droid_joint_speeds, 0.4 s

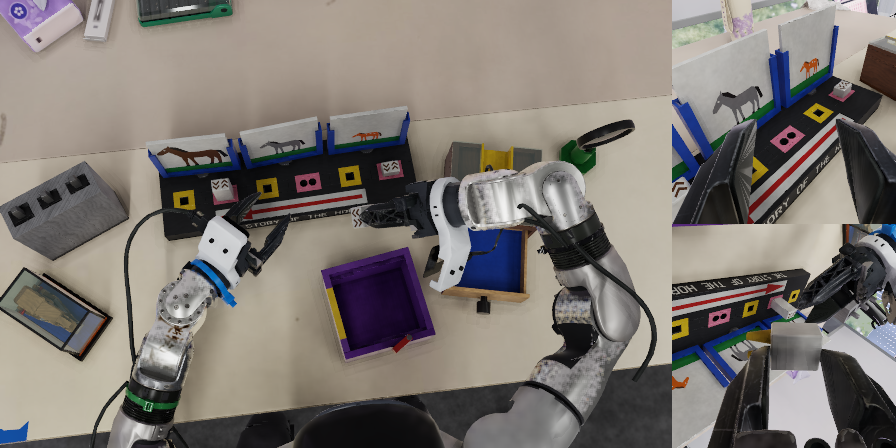R joints -70 -59 35 16 -23 -75 43, 297 -54 190, 17 74 -65, -31 66 68, 28. L joints -17 36 -8 -23 -32 30 -19, 336 74 129, 73 -66 -18, -68 -74 -4, 44. Camera 70 17 958, 28 -3 -96, -11 -99 0

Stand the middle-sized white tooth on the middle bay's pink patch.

[0.00, 0.06, -0.06, 0.03, -0.07, 0.00, -0.06, 1.00, -0.17, 0.10, -0.04, 0.27, 0.02, -0.43, -0.58, 0.44]
